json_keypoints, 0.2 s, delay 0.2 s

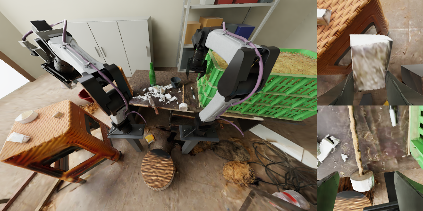R 288 -200 209, 40 -11 -91, -26 -97 0, 63. L 115 476 283, 11 75 -66, 98 -20 -6, 34. Camera -248 -1 547, 65 5 -76, 4 -100 -3
{"right": {"points": [240.4, -187.2, 318.7, 298.6, -160.5, 209.2, 277.1, -240.3, 209.4]}, "left": {"points": [101.7, 386.3, 361.5, 141.1, 470.7, 281.2, 88.2, 481.2, 284.5]}}

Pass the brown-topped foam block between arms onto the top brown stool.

{"right": {"points": [240.5, -188.6, 317.9, 299.0, -162.3, 208.3, 277.2, -242.5, 208.9]}, "left": {"points": [24.6, 446.3, 305.4, 30.7, 538.4, 224.9, -18.1, 530.1, 226.9]}}
